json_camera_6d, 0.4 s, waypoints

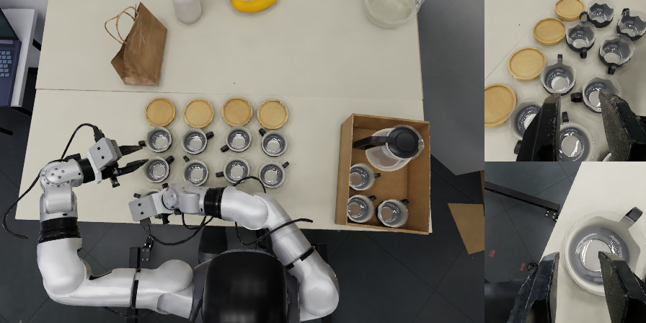R -230 127 812, -57 33 75, -35 -93 14, 25. L -233 -14 701, 74 -28 61, 47 87 -17, 26. Camera 896, -1 -18 -98
{"right": {"position": [-0.230, 0.127, 0.812], "rotation": [-0.746, 0.179, -0.642, -0.346, -0.927, 0.143], "gripper": 0.025}, "left": {"position": [-0.233, -0.014, 0.701], "rotation": [0.480, -0.409, -0.776, 0.466, 0.868, -0.170], "gripper": 0.026}}

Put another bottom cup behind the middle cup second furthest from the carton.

{"right": {"position": [-0.075, 0.083, 0.780], "rotation": [-0.768, 0.340, -0.543, -0.486, -0.861, 0.149], "gripper": 0.026}, "left": {"position": [-0.233, -0.014, 0.701], "rotation": [0.480, -0.409, -0.776, 0.466, 0.868, -0.170], "gripper": 0.027}}
